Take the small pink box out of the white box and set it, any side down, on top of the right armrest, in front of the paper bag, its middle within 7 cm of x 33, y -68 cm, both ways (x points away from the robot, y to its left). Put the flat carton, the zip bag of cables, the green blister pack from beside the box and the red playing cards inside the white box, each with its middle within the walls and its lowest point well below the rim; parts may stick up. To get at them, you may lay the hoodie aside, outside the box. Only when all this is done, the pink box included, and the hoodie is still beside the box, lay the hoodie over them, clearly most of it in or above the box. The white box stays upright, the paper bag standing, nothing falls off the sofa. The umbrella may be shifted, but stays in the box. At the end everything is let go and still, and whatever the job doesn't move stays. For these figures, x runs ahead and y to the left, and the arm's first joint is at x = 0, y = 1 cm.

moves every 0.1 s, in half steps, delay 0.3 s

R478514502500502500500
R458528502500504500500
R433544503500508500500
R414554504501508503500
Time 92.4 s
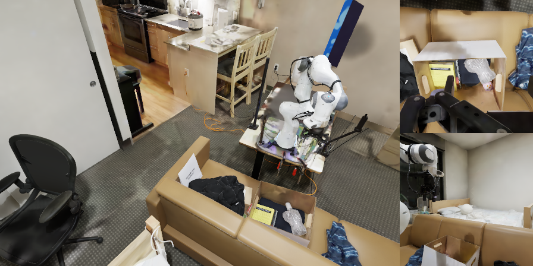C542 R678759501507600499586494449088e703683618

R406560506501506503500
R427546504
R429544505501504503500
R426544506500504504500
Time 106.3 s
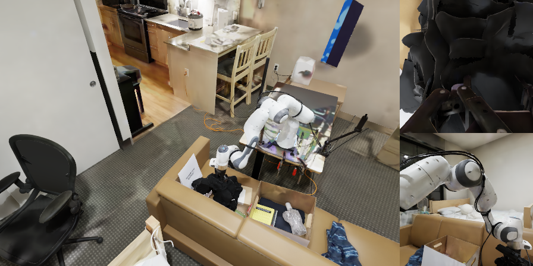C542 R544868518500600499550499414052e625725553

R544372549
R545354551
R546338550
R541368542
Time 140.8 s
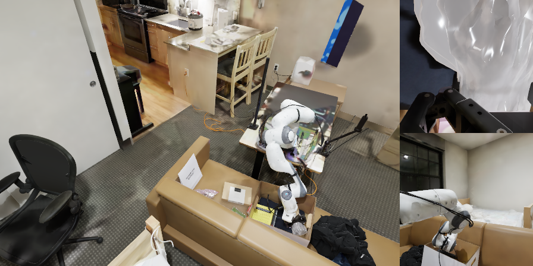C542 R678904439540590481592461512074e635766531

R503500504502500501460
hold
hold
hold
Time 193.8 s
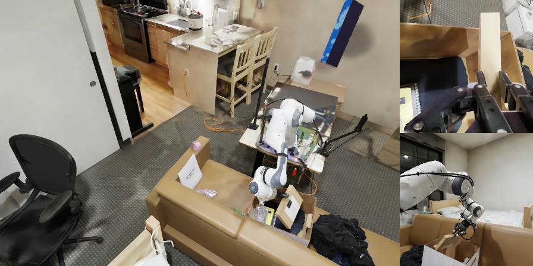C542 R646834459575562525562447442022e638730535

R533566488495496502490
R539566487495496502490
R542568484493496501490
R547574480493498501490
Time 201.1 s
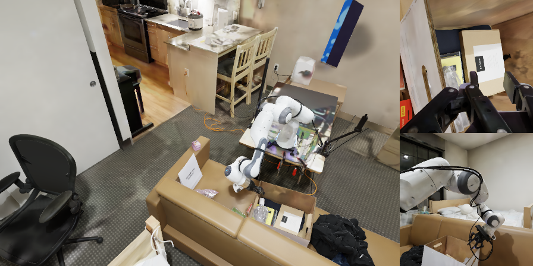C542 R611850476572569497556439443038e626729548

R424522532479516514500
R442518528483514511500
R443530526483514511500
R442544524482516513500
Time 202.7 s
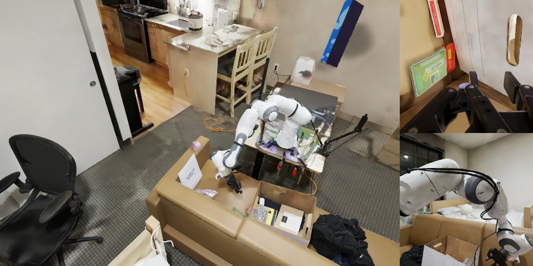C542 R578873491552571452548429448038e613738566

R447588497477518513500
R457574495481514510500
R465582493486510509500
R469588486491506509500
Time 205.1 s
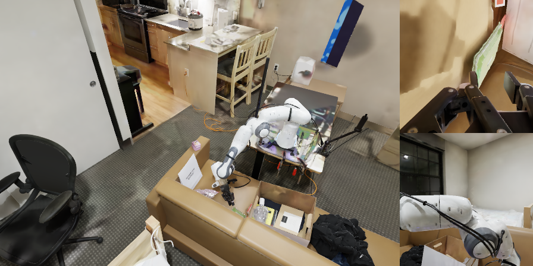C542 R568912490538564433546424453038e611778569

hold
hold
hold
hold
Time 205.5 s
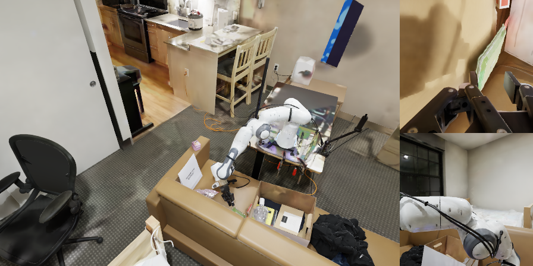C542 R568913490538564434547425454038e612780568

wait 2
R504504493
R508508486499500502500
R512516477
R515522472
R509522475
R506522476
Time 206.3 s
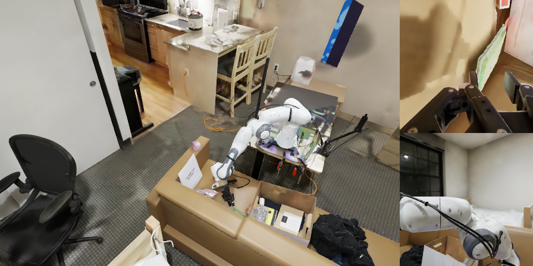C542 R568914489539564434547425455038e612780567

R500522479
R500520479
R498520478
R498520478e517524482
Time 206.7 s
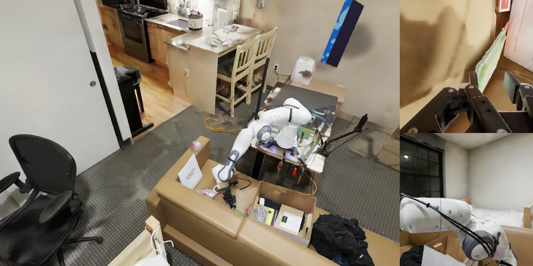C542 R571916487540564434548424455038e614782566

R498518478e517524482
R500518482
R499514488
R496510495
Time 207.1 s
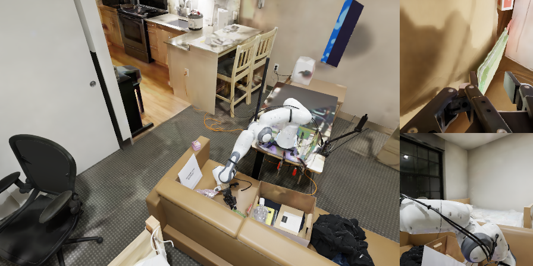C542 R572918484539564434548424455038e615785564

R496508500
R497506501
R497506501
R497506501
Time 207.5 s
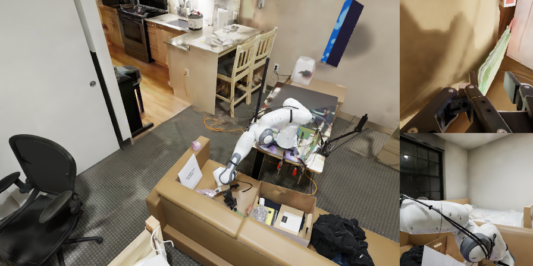C542 R572919482538564433548425455038e616787562

R497504501
hold
hold
hold
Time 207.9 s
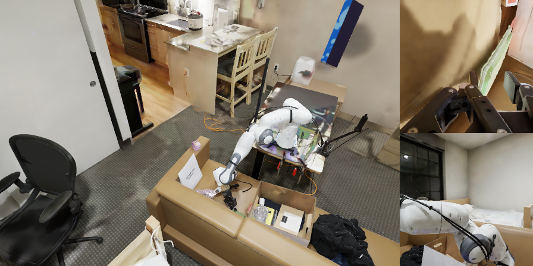C542 R572920483538564433548425455038e616787563

hold
R500500500502500501462
R500500500502500501462
R500500500502500501465
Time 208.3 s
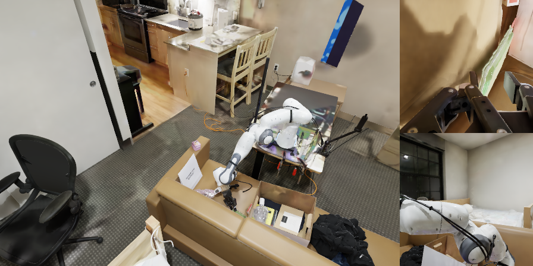C542 R572920483538564433548425455038e617788563

R505498496500500500475
R506496492499498497481
R506496492499498497481
R506496492499498497481
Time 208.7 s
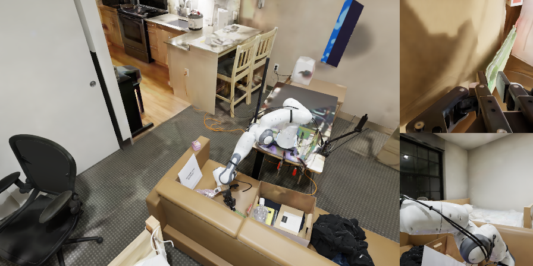C542 R571920484537565434549426454019e617787563

R506496492
R506496492
R506496492
R506496492
R506496492
R506496492
R505484496
R502472496
R496444507
R492418516
R484384534
R481362558499500497483
R481346569499500497485
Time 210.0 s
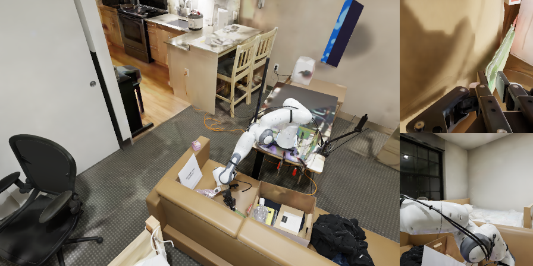C542 R571920483537565434549426454018e616787562

R489336576501500498487
R500334572501498498488
R509334568501498498489
R518376555501496498489
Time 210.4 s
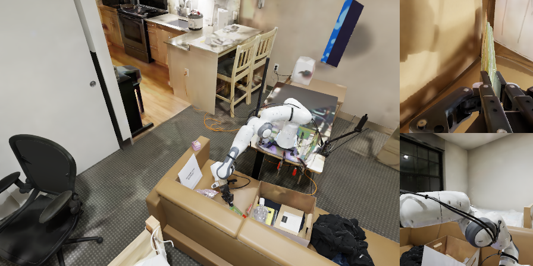C542 R565902485537565433548425455012e612770564

R525422547
R528460537
R526484532
R520490526
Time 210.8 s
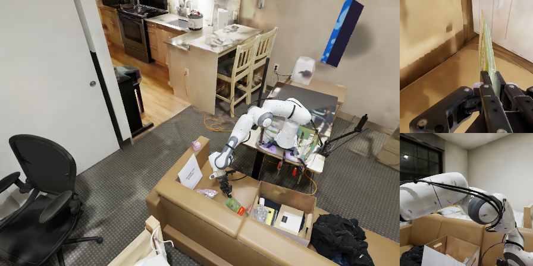C542 R562882490537565433549425455011e610752568

R512490524
R505486521
R501486514
R501488507
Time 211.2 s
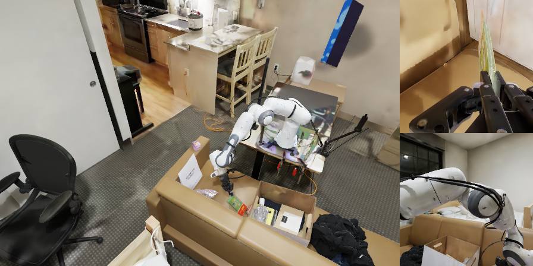C542 R565880492539565434548425454011e610747569

R500494500
R502500496
R501504494
R501504494
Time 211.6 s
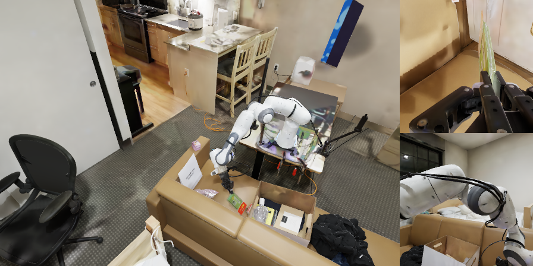C542 R565878495538565434548425455011e610745570

R498504495
R498504495
R498504495
R498504495
R498504495
R497504496
R496504498
R496504498
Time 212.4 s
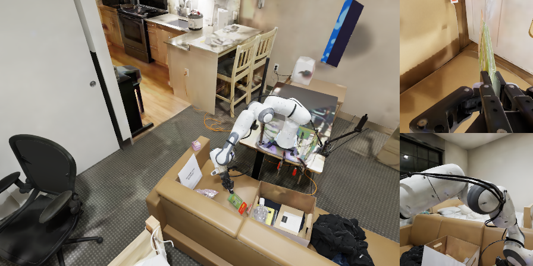C542 R565878494538565434549425455011e610744570

R495504497
R495504497
R496504498
R496502498
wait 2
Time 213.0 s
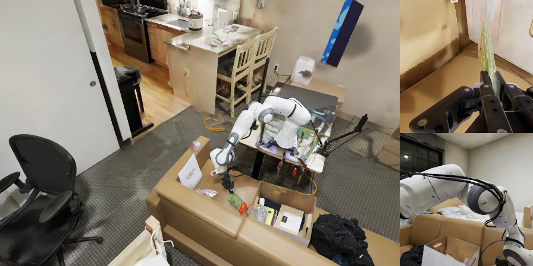C542 R565878494538565434549425455011e610744570

hold
hold
hold
hold
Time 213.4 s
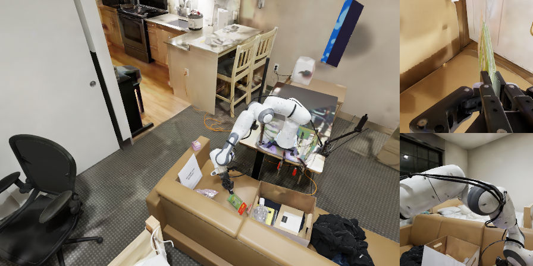C542 R565879494538565434549425455011e610744570

R501474498
R498448495
R498400487
R498360487
R502330488
R511320492
R523320494506502497490
R535328494508502498490
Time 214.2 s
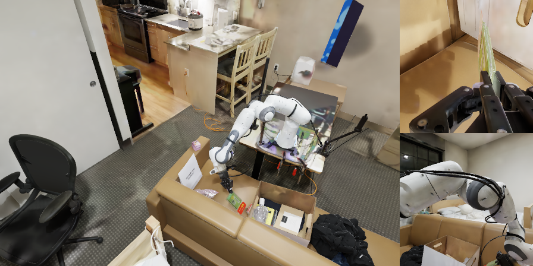C542 R562868490538563432549424457011e611739570

R560346485510500498490
R580358473512498499490
R597394468512494502490
R603424469514492503490
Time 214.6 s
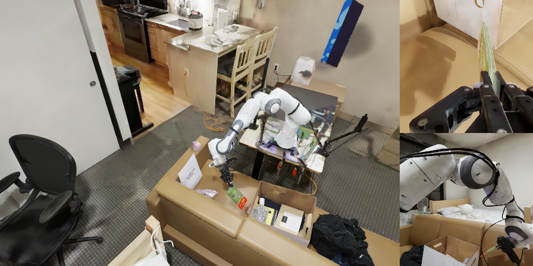C542 R561842485538563432549424458011e617723571

R601448472516492504490
R575470490515496506490
R571482490514498508490
R572486488514498508490
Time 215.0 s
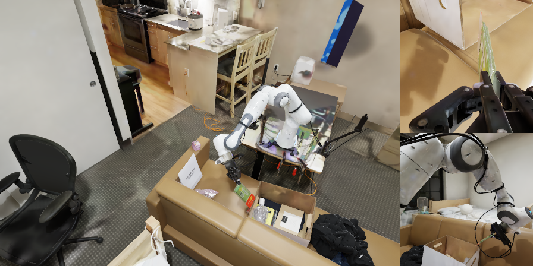C542 R572825476541564435552425459011e626711569

R580486482516496508490
R567488486514498508490
R570486483515498510490
R572486484515496510490
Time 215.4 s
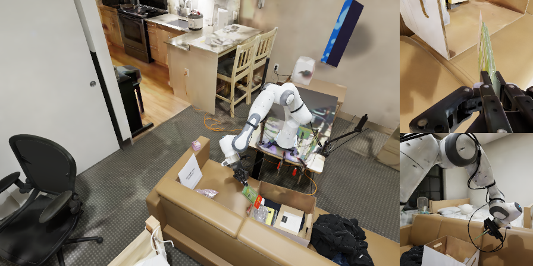C542 R582822470542566438555427459011e632706566

R578484481515496510490
R563486488513496509490
R566486487515496510490
R567486486515496510490
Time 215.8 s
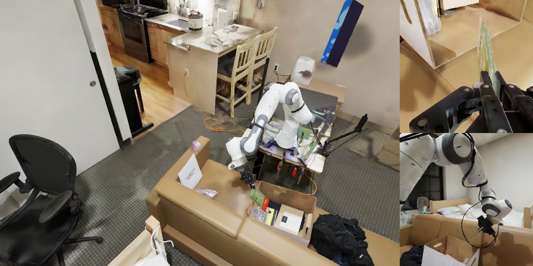C542 R593820464543569442557429459011e637702563

R573486482514494512490
R560488489514496512490
R562494490514496512490
R565498489516496513490
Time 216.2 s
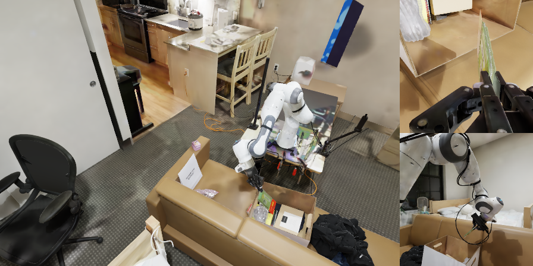C542 R602819458544571445559431459011e641700561

R572502484516494513490
R559502491514494512490
R559512491512496511490
R558524493511496513490
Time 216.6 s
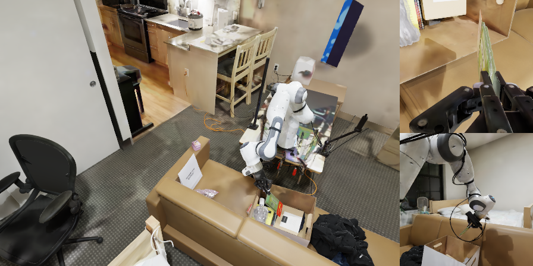C542 R614818451545574449563434459011e645699558

R564536491511496513490
R550532495512498511490
R548548496509500509490
R542562498507502508490
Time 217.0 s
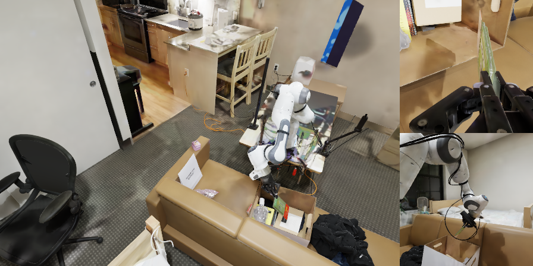C542 R624819446545576453566436460011e648699555

R542576498505502507490
R532564499503502506490
R531568496502502505490
R530572495
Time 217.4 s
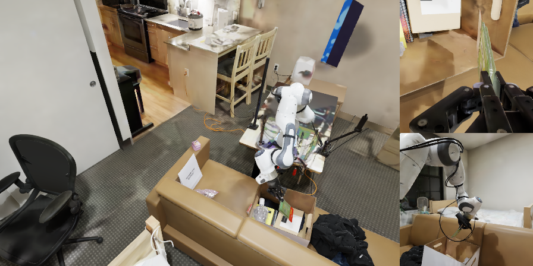C542 R633826444544578456568439459011e650700552

R531580496
R526568498
R526572498
R525574495499500506490
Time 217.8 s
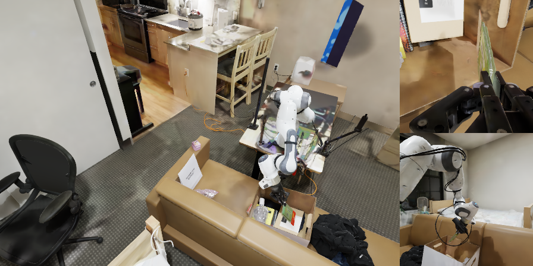C542 R639836443544579457568440458011e648705547

R528580490499500506490
R522564489497500505490
R521570486497500505490
R520574488497500505490
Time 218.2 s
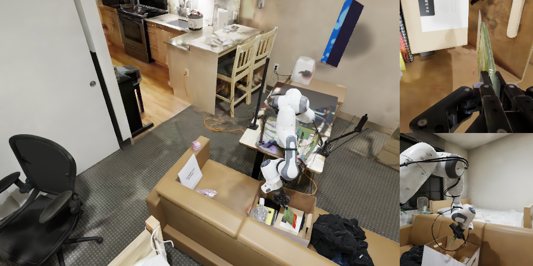C542 R644847443544580458568440457011e645711543

R511558488497500505490
R509566491497500505490
R506574492496502507490
R490576502496502507514
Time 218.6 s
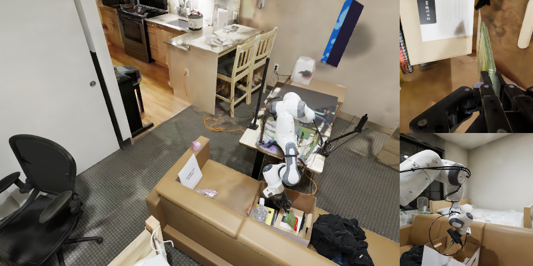C542 R649858443544580458568440457011e643718539

R474576511497500505500
R463576519497500505517
R459572521497500505508
R461560518497500505500
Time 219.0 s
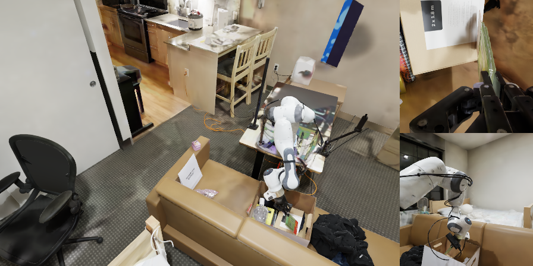C542 R651868443543580458568440457015e640725536

R467550512497500505508
R473540508497500505508
R477534506497500505506
R479528505499498506500
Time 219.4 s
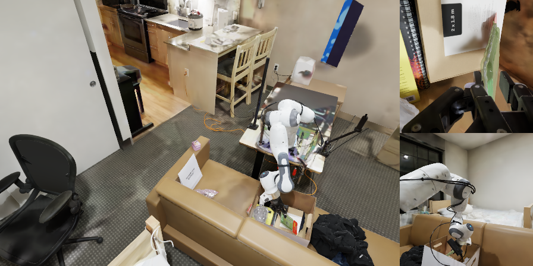C542 R648878446544579458567440457029e636733536

R481524506499498506500
R483522507499498506500
R482522508499498506500
R482522508499498506500
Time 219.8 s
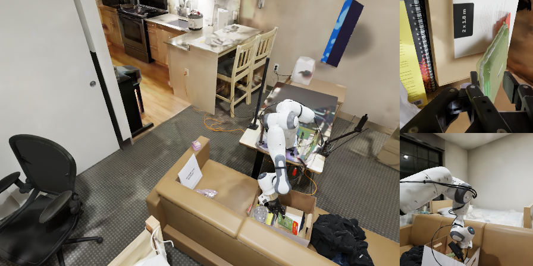C542 R646883447544579457567440457036e634737535

R482518508499498506500
R483514507498498508500
R485508508498498508500
R486504506499498506500
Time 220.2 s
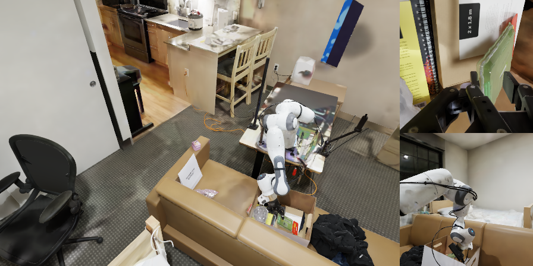C542 R645885447544579457567439457036e633739535

R488502505499498506500
R488500505499498506500
R491500504
R495500504
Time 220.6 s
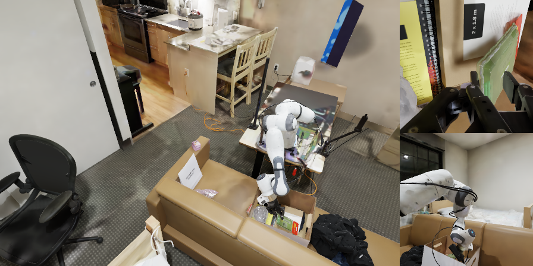C542 R645887447543579457567440457036e633740535

R498500504
hold
R503500504
R503498504
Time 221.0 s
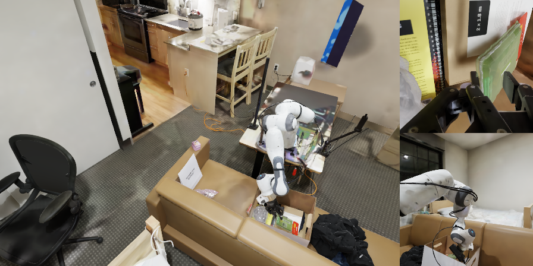C542 R643887448541580457569441458036e633740535

R503498504
R503498504
R504498502
hold
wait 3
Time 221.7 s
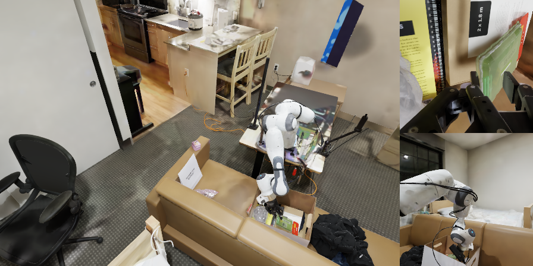C542 R643887448541580457569441458036e633740535

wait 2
R498512504505500507500
R499524506508498515500
R490524510513498523500
R484522514516496529500
R463476519515498524500
R441424521512500516500
R428376520507502508500
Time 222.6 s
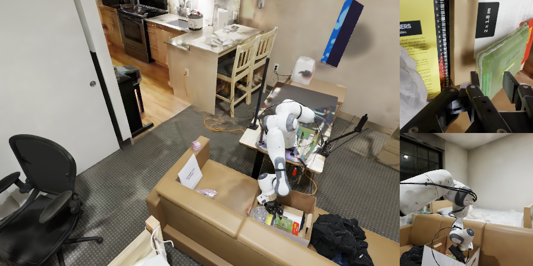C542 R642889449536584459574447458036e634740534

R422346524505502503500
R426338533505502498500
R433340541506502497500
R427360561508502493500
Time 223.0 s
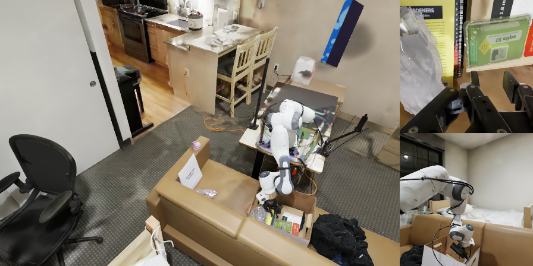C542 R634882450528588462579456457036e639732533

R418382577507502490500
R421418585508504489500
R428448584508504489500
R436468577507504488500
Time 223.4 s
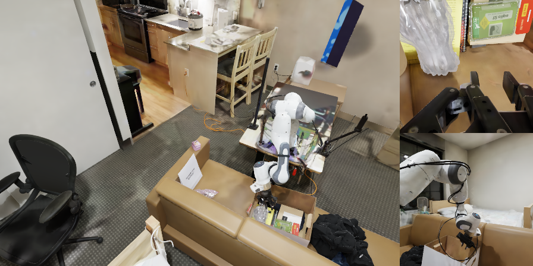C542 R621860454528588462579457457036e642716541

R461480552506502489500
R461486547505500491500
R456488549503500490500
R446486555503500490500
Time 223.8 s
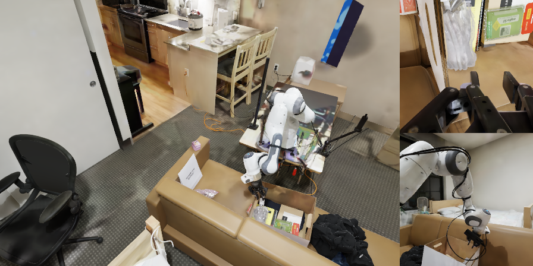C542 R608853467531588464577455455036e641710548

R452486543502498492500
R454502539499498493500
R460522537500498491500
R459542539501498489500
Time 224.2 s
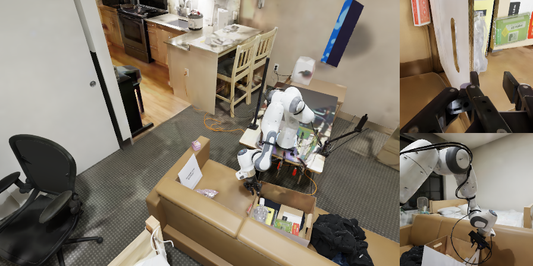C542 R601854476533588466575453452036e638709552

R465540527500498491500
R475558516500498491500
R487572507499498493500
R495586504500498491500
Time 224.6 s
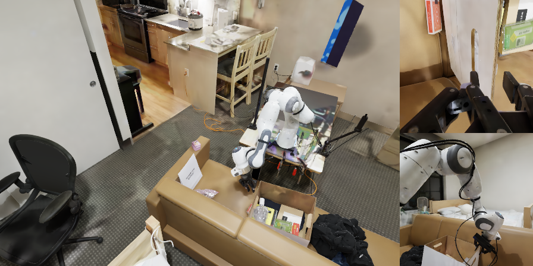C542 R596856484536587467573452451036e634711554

R494572499499498493500
R490578497498498495500
R488582496498500495500
R490592497
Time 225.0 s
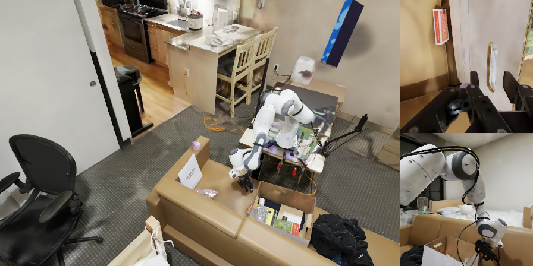C542 R596866489539586468571450451036e630717553

R489576494
R490582493497502496500
R491586491
R491594491497502496500
